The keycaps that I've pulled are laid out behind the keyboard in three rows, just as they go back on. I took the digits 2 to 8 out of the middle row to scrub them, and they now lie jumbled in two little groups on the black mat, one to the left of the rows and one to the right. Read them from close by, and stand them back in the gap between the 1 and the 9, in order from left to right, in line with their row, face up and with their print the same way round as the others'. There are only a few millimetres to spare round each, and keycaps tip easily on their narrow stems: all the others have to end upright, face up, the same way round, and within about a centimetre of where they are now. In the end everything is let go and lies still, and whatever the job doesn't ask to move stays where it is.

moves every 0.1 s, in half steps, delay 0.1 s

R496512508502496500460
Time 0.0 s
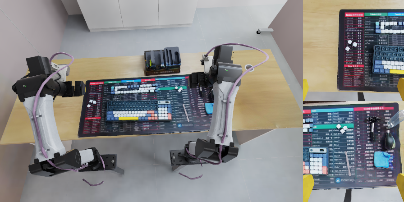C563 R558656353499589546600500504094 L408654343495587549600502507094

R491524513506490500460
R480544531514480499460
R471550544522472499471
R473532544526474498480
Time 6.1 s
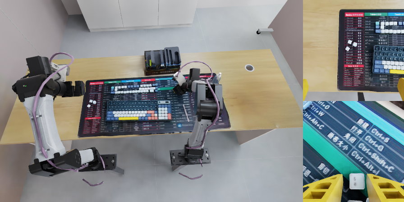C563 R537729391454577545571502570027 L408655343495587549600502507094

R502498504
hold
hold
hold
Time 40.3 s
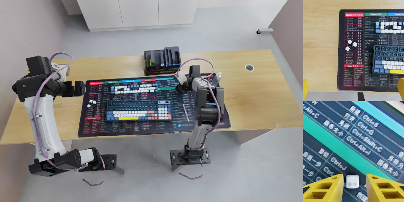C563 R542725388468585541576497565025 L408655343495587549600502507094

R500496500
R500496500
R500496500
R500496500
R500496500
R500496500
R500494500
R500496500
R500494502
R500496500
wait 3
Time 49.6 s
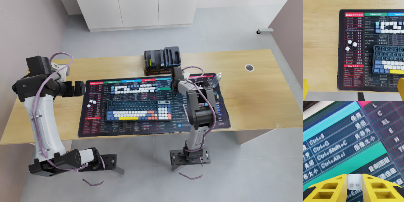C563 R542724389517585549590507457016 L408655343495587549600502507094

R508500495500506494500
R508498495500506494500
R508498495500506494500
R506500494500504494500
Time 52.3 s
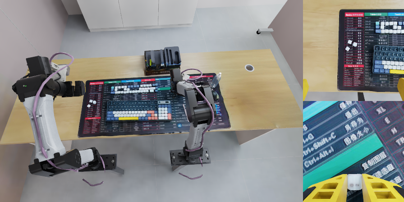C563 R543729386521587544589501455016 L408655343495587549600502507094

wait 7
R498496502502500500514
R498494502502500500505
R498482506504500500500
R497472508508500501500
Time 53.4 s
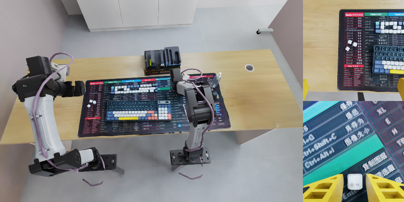C563 R543729387521587545589501455023 L408655343495587549600502507094

R497454512512500503500
R497436514518500503500
R495406520528494504505
R494380524536490504505
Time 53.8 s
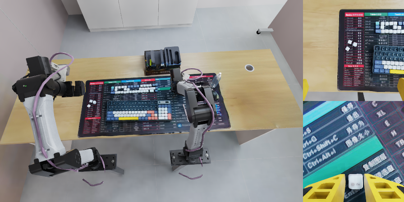C563 R543727387521586547589503455022 L408655343495587549600502507094

R495400520532474500500
R497434514526462494500
R497466508519452487500
R498478506517446485500
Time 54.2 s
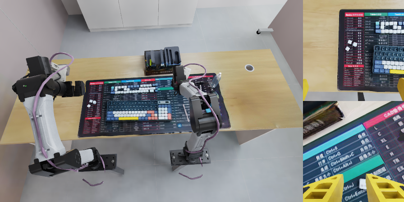C563 R542714390515578561593509466025 L408655343495587549600502507094

R493468512521442485500
R491456517525440486500
R489450519529440488500
R489452519527438488500
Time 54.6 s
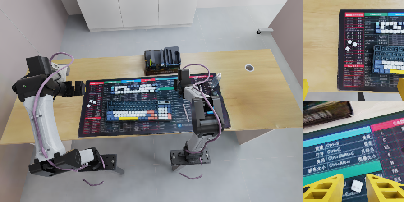C563 R543715390504575566599504489025 L408655343495587549600502507094

R487458515527438488500
R487458513527436486500
R485462509525436488500
R486464507525436488500
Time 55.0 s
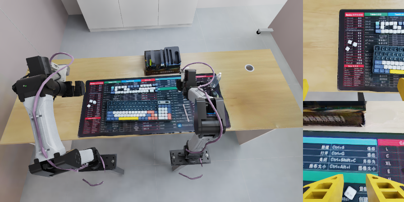C563 R544713392490570571599499515025 L408655343495587549600502507094

R484466505523436487500
R484470503523434489500
R482476501521434489500
R484480503519432491500
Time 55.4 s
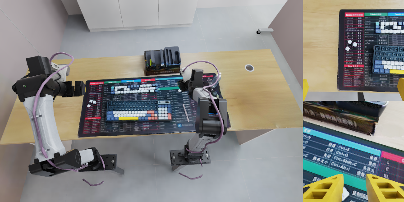C563 R545711392474565571591492540025 L408655343495587549600502507094

R482486501514432493500
R480490497512432495500
R479494489510432495500
R479496485508432497500
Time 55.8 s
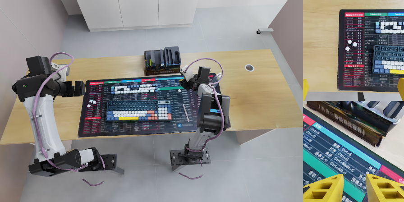C563 R546710394460562567579486560025 L408655343495587549600502507094

R479508481502434500500
R479520477498434504500
R476538466490450507500
R475546456485464511500
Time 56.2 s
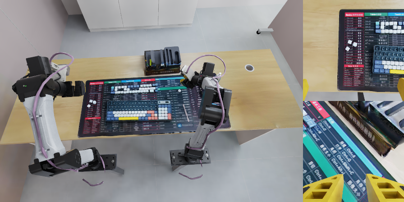C563 R546712396443563553556481581025 L408655343495587549600502507094

R473544452483476511500
R478532463487484511500
R484524471489488511500
R486518475491490511500
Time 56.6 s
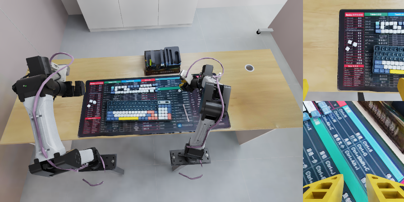C563 R544720392438565543547487587025 L408655343495587549600502507094

R486516475489492511500
R487514477489494511500
R487512477491496511500
R487510477491496511500
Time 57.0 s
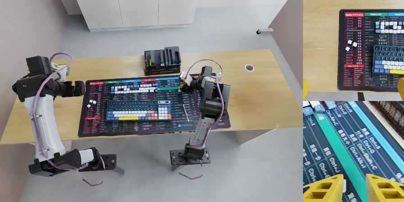C563 R543723390436566540546491589025 L408655343495587549600502507094

R488510475491496511500
R488510475491496511500
R487508477491496511500
R489506477493496510500
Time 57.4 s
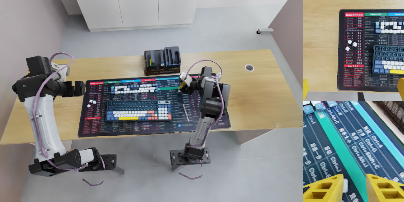C563 R543724390436566539546492589025 L408655343495587549600502507094

R489502479493496510500
R489502479493496510500
R489502479493496510500
R489502481493498510500
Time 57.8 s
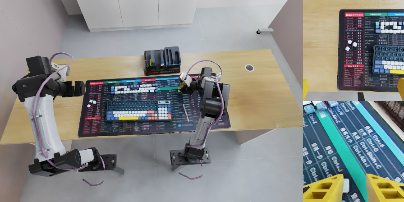C563 R543724389435566538545493589025 L408655343495587549600502507094

R493502486496498508500
R495500492
hold
hold
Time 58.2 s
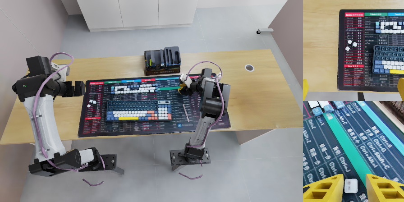C563 R542724387432564536544497590025 L408655343495587549600502507094

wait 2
R500508500498500500500
R500514498
R500518496496500500500
R500518496494500500500
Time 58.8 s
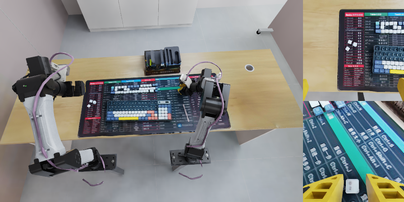C563 R542726387432564535544498590025 L408655343495587549600502507094

R502518498
R502518498496500500500
R502510502
R502504502
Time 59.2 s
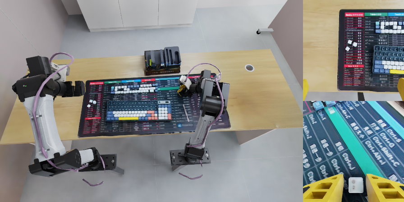C563 R541729386431565533544501590025 L408655343495587549600502507094

R504500504
R504498504
R504498504
R504498504
R502498504
R502498504
R502498504
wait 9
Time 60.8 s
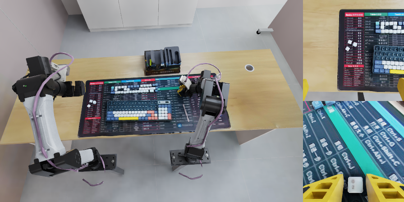C563 R542729386431565533544501590025 L408655343495587549600502507094

hold
R500502500
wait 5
R500500500500500500486
R500500500500500500486
R500498500500500500492
hold
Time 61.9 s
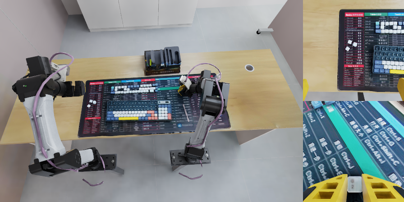C563 R542729386432565533544501590016 L408655343495587549600502507094

R500486504504500498500
R502474506506500498500
R503456510512500497507
R505440514516500495500
R489408519526504496500
R474386524532510494500
R447404521528518500500
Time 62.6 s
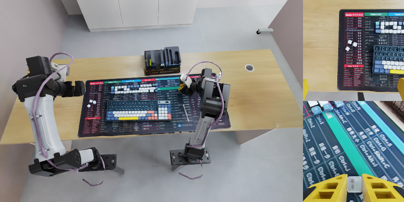C563 R542723388433564538545495589016 L408655343495587549600502507094

R421434517518522505500
R411466518509528511500
R443480520505526508500
R450472525509530509500
